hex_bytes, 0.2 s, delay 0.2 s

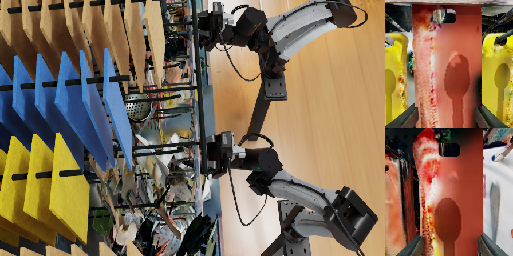R -22 1124 785, -93 -37 -5, -6 1 100, 43. L -10 1105 399, -92 -38 -4, -4 -2 100, 43. Camera 1895, 0 92 39, 100 0 0

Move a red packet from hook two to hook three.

800800800800800800FFF82A9098167F67FE808FFF
